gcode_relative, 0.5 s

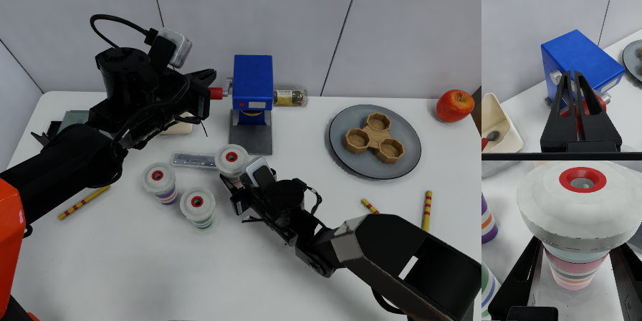R 364 26 82, 74 63 -23, 65 -76 0, 52. L 453 66 270, 80 -54 -26, -56 -83 0, 3. Camera 56 0 656, 50 2 -86, 3 -100 0

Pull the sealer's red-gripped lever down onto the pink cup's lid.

T1 G91 G1 X41.0 Y-29.6 Z-0.6 A0.3 B-0.4 C-18.8 S11.8
T2 G91 G1 X0.0 Y0.0 Z0.0 A0.0 B0.0 C0.0 S2.2
